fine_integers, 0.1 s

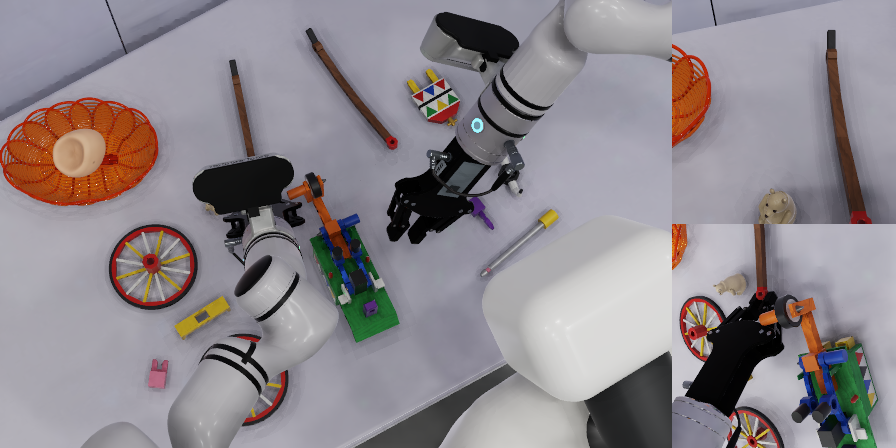R 282 -32 144, -7 59 -80, -40 -75 -52, 21. L 428 69 24, 54 -20 -82, -35 -94 0, 12. Camera 14 224 1205, 28 -17 -94, -53 -85 0
28190,-3162,14404,-24737,4823,2500,2126,42784,6875,2391,28497,-5071,9094,1249

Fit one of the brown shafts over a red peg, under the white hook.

27675,-3794,14655,-25639,-436,600,1870,42475,7245,3290,28545,-5034,9050,0
